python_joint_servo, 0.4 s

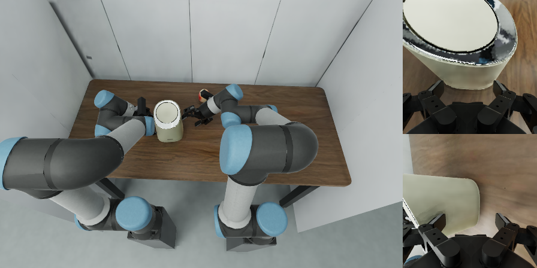R joints -177 -77 120 -129 -45 -6, 455 81 71, -9 70 -71, 9 -71 -70, 85. L joints -179 -86 131 -142 -124 79, 430 251 62, 10 -57 -82, -98 -18 0, 85. Camera -151 9 1010, 50 1 -87, 4 -100 1
right.servo_j([-3.090, -1.338, 2.088, -2.245, -0.791, -0.106])
right.gripper.move(0.085)
left.servo_j([-3.127, -1.496, 2.284, -2.472, -2.172, 1.371])
left.gripper.move(0.085)

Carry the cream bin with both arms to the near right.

right.servo_j([-3.219, -1.398, 2.146, -2.161, -0.801, -0.219])
left.servo_j([-3.273, -1.472, 2.291, -2.562, -2.160, 1.265])
